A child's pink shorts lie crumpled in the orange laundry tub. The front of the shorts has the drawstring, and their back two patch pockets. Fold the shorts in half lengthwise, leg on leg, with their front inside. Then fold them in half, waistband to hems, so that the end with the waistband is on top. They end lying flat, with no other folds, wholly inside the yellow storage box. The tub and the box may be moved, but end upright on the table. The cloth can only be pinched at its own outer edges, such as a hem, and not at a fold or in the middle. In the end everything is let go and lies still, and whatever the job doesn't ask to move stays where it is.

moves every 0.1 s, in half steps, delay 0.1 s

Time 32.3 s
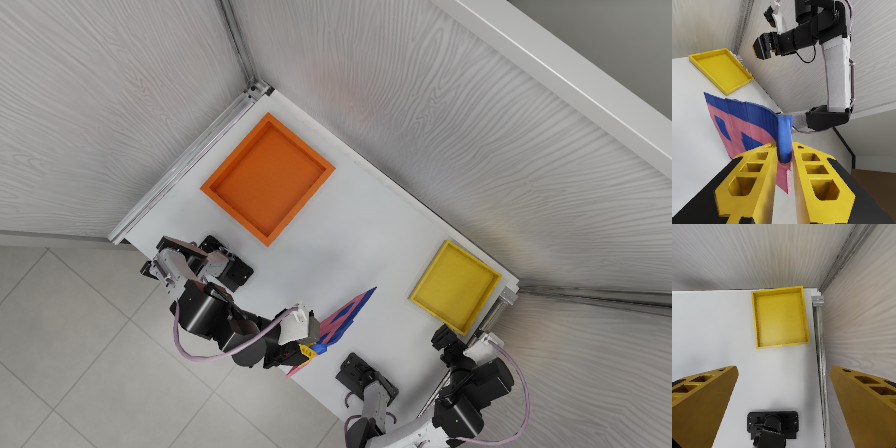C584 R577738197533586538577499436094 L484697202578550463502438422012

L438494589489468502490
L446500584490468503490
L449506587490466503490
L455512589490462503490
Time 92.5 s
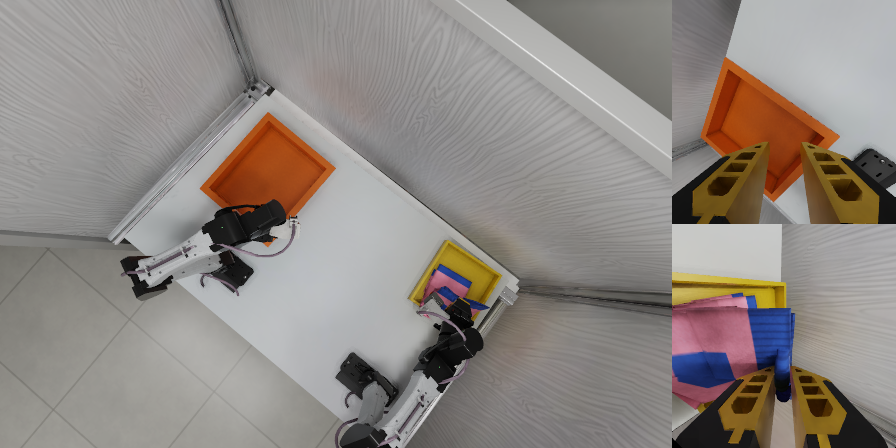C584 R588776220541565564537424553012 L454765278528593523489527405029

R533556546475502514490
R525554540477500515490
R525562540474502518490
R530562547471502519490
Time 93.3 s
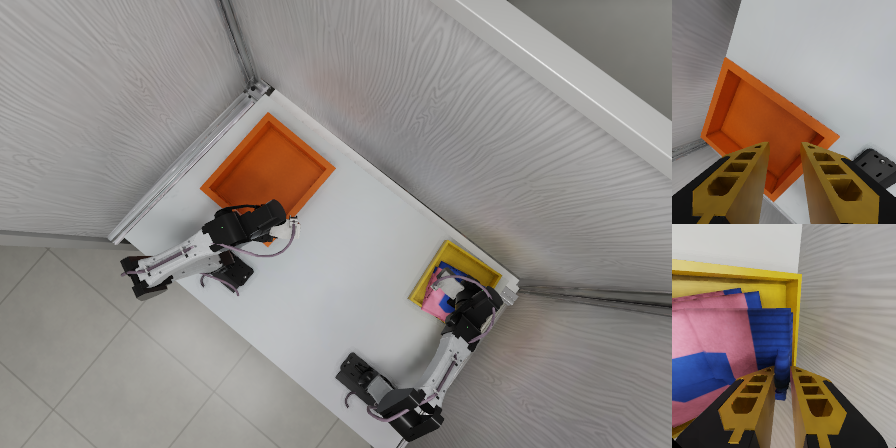C584 R598787234530583546546444570012 L454765278528593523489527405029

R519576531470502520490
R513576527469502522490
R515574531471502519490
R509576521473502517490
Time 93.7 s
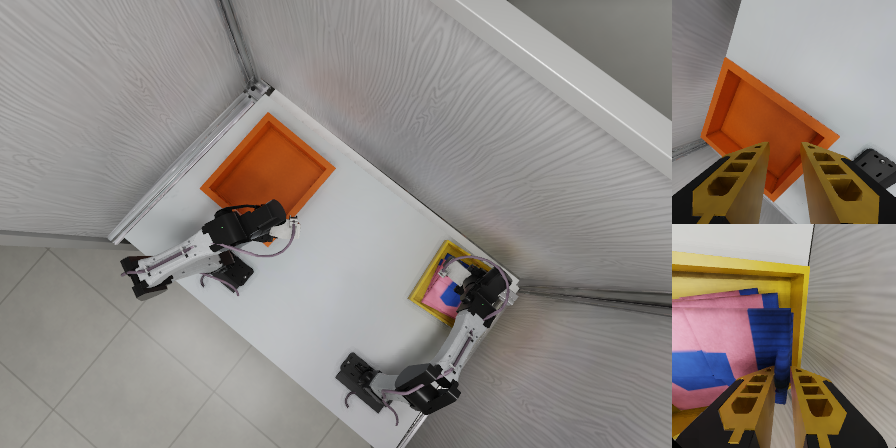C584 R603794240522591534550460576011 L454765278528593523489527405029

R504570515474502518490
R503564512477502515490
R500560510481502513490
R498556506482502511490
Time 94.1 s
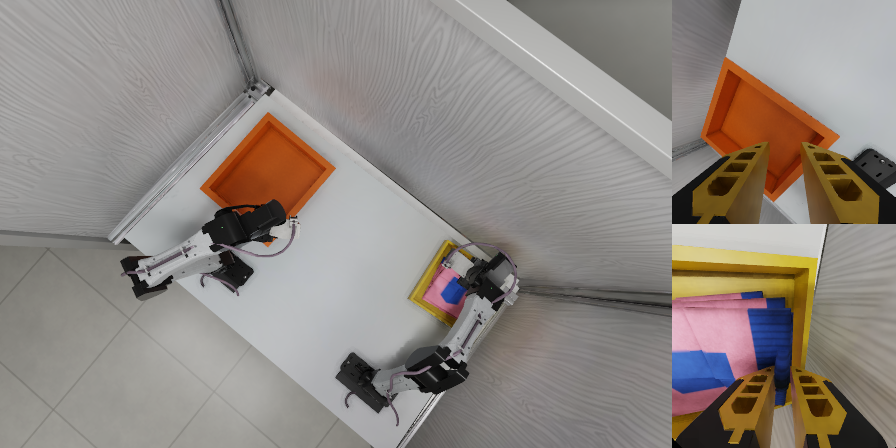C584 R605799243515596524553471580011 L454765278528593523489527405029

R496556502483500513490
R494558501483500513490
R493560500483500513490
R493560500482500511490
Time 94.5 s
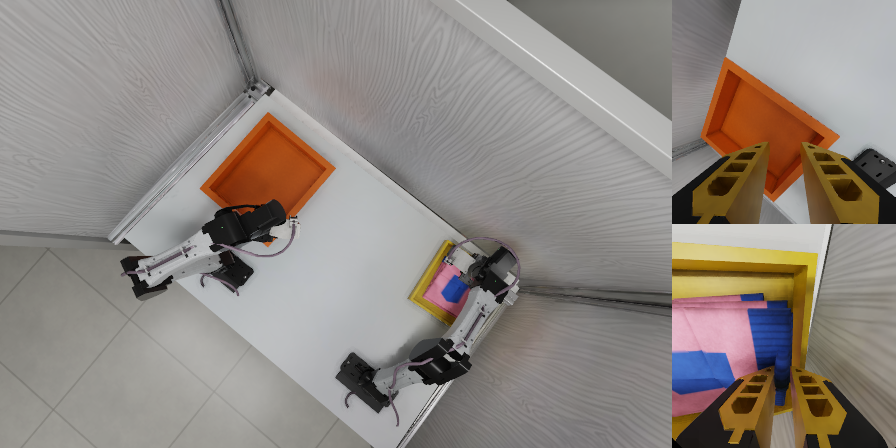C584 R606802244512597520554477581011 L454765278528593523489527405029

R491554499485500511490
R490550497489500509490
R488546496490500507490
R486544495490500507490
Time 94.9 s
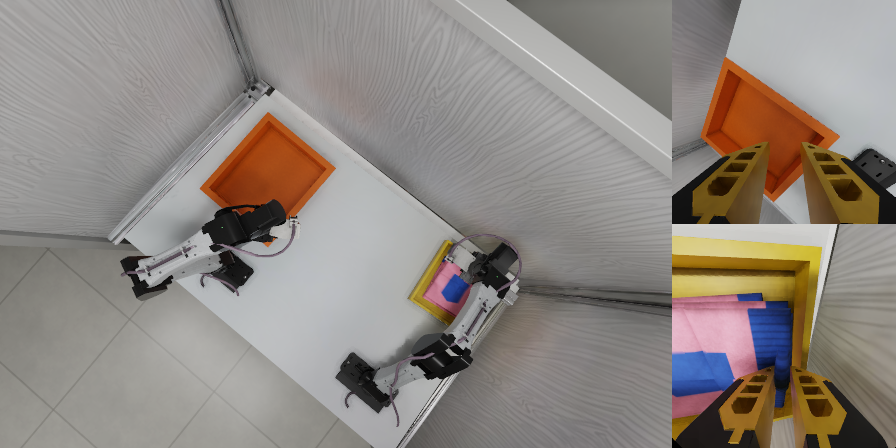C584 R606804245510598517554480582011 L454765278528593523489527405029

R487544493490500507490
R487544493490502507490
R487540493491502509490
R492526494494502505490
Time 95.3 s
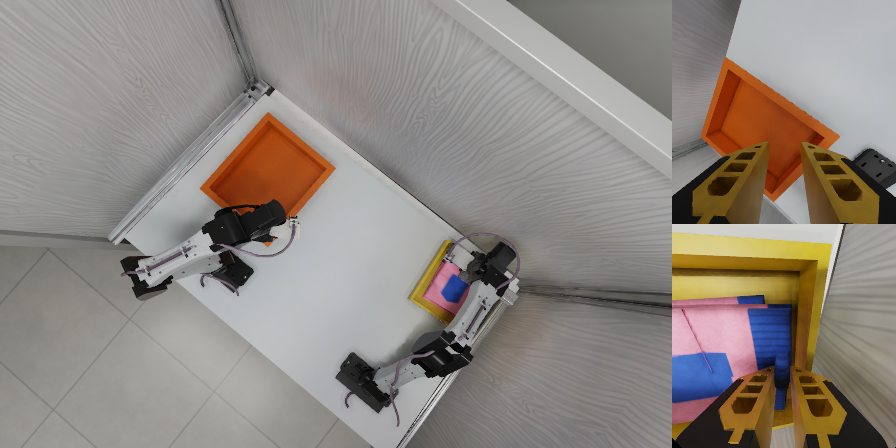C584 R605807245509599514555483582011 L454765278528593523489527405029

R495514496
R497510498
R497510498
R497510498
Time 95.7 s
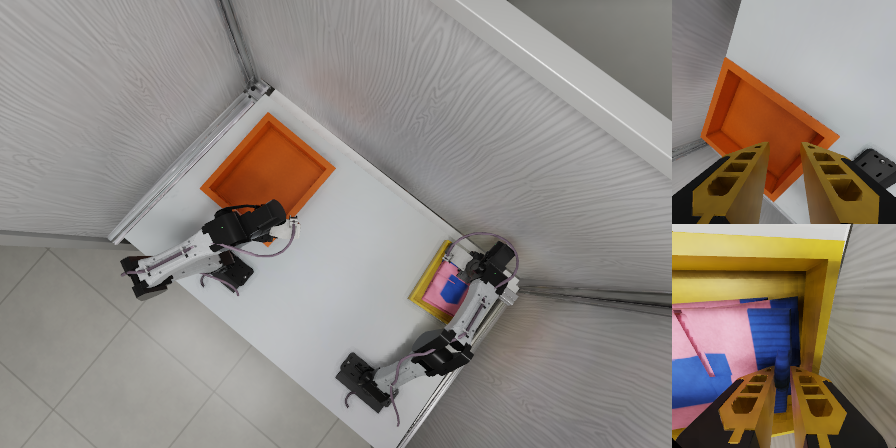C584 R605808245508599513555485582011 L454765278528593523489527405029

R498508499
R498508499
hold
R501494498
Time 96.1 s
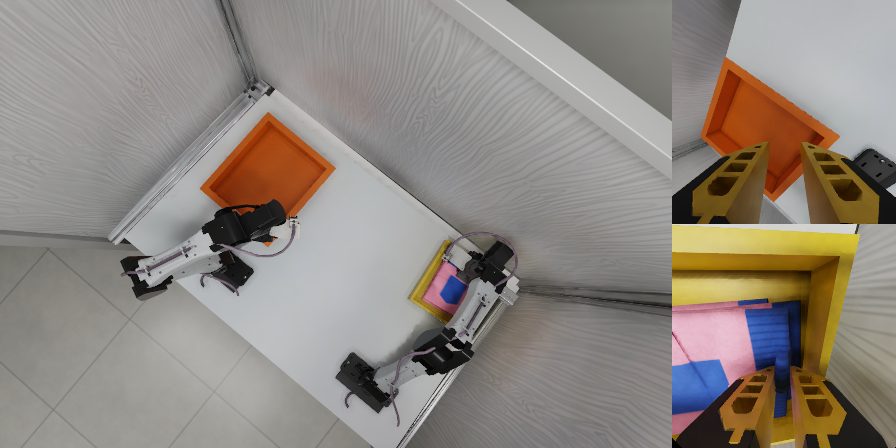C584 R605810244507599512555486582011 L454765278528593523489527405029

R500494500
R500494500
R500494500
R500494500
R500494500
R500494500
R500494500
R500494500
R500494500501498498515
R501496498501500498515
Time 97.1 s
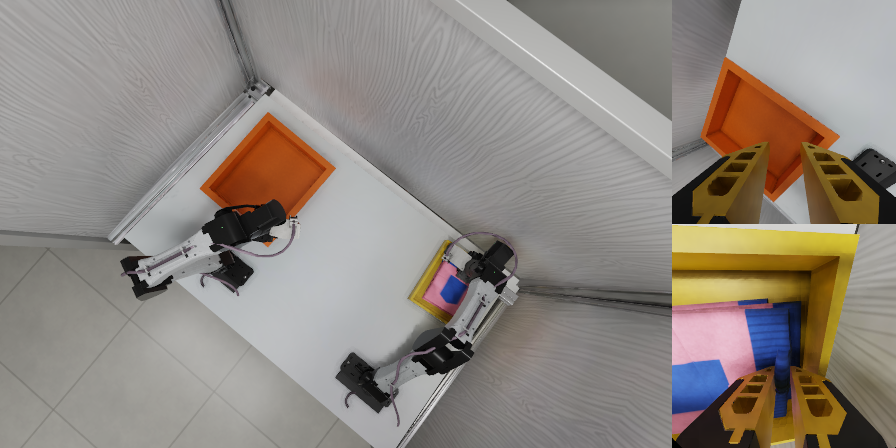C584 R605810244507599512555486582012 L454765278528593523489527405029

R500496500500500500512
hold
hold
R502496501
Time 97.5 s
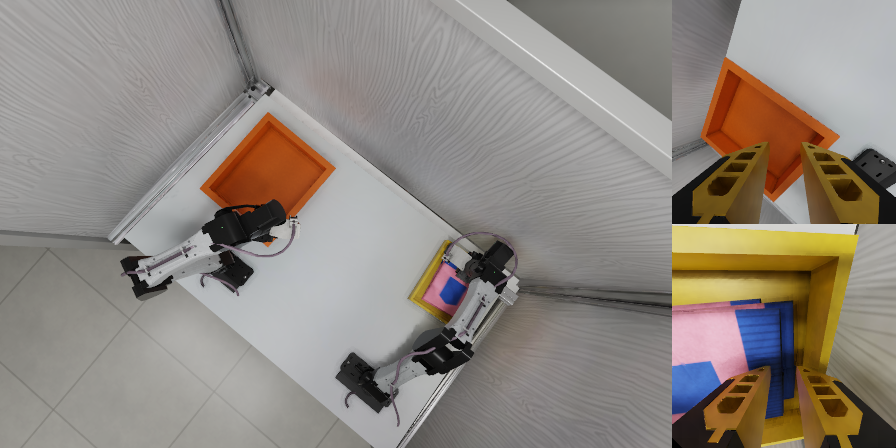C584 R605810244507599512555486582025 L454765278528593523489527405029

R501478498
R500462497
R500428497
R503396500507498493500
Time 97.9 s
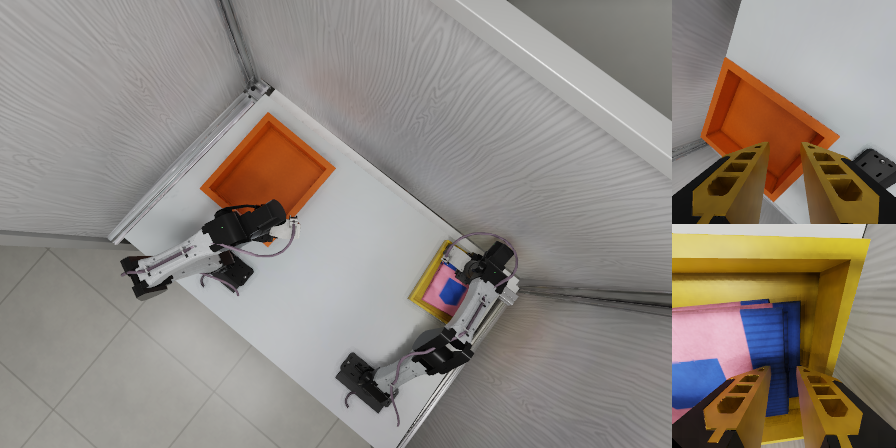C584 R603809243504600509556490582025 L454765278528593523489527405029

R496364492511498491500
R487342481513500489500
R478342469513500489500
R474356461513500489500
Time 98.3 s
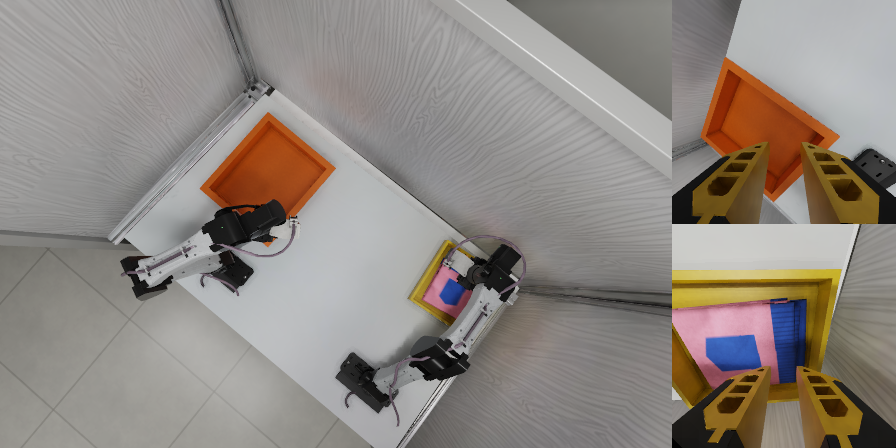C584 R599792238503600508556492583025 L454765278528593523489527405029

R475392462511500491500
R477420466507500493500
R484458474
R490486483
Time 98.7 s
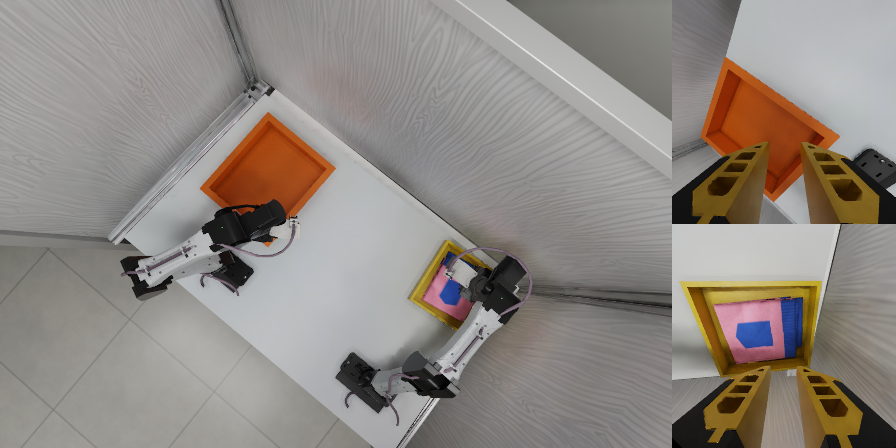C584 R595775233508599513555485582025 L454765278528593523489527405029

R497500490
R499498492
R500496493
R500496493
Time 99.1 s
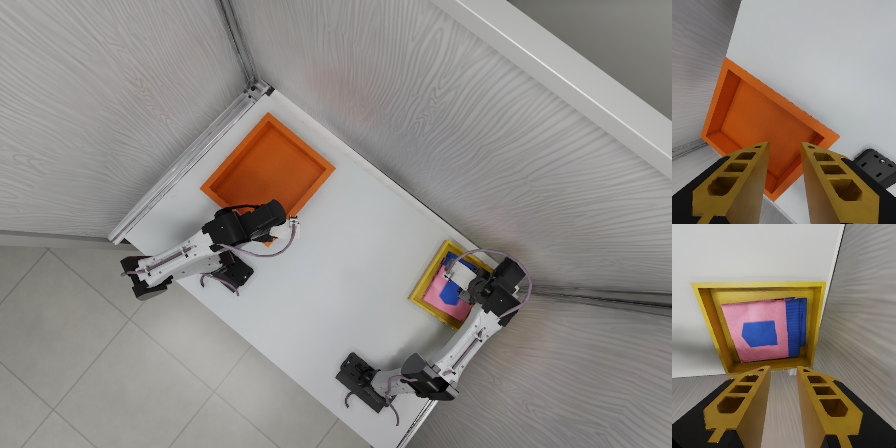C584 R594774232507599512555486582025 L454765278528593523489527405029

R499494494
R500492497
R501492498
R500496500
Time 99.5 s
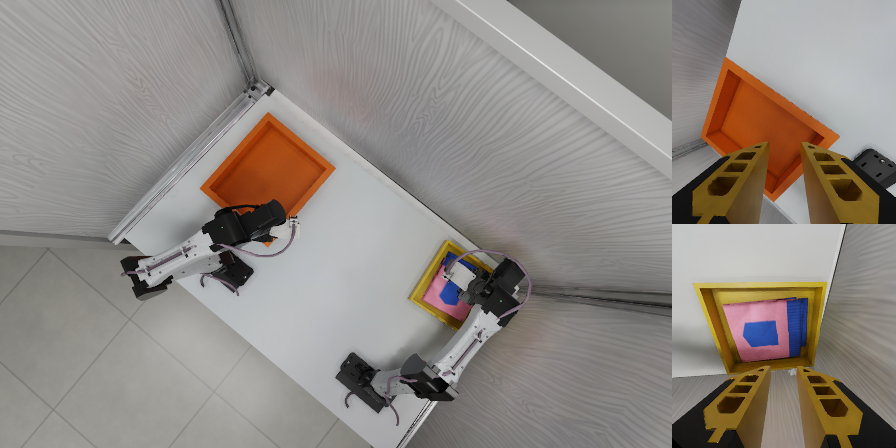C584 R594774232507599512555486582025 L454765278528593523489527405029

hold
hold
hold
hold
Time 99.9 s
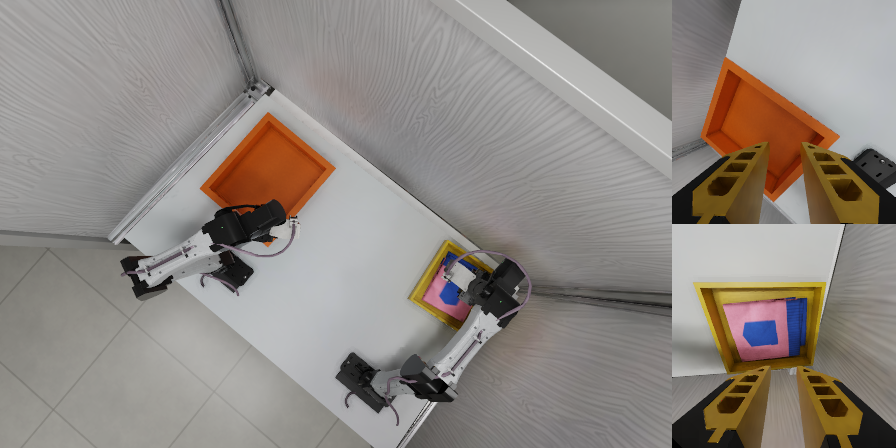C584 R594773232507599512555486582025 L454765278528593523489527405029

hold
hold
hold
hold
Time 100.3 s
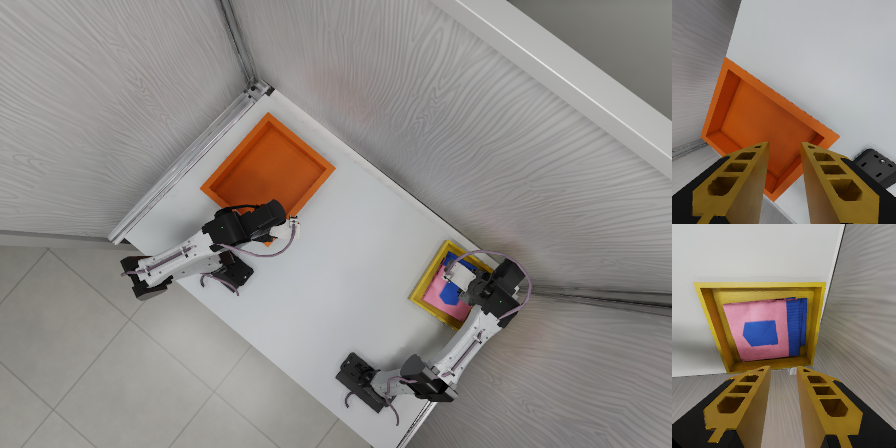C584 R594773232507599512555486582025 L454765278528593523489527405029

hold
hold
hold
hold
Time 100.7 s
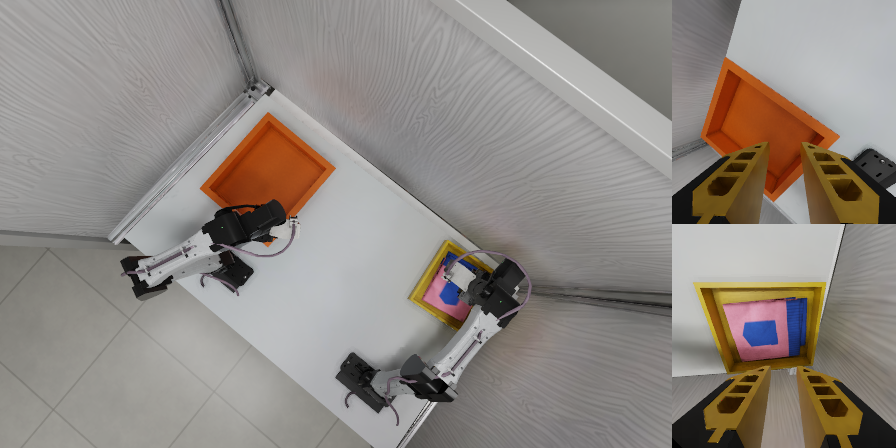C584 R594773232507599512555486582025 L454765278528593523489527405029

done
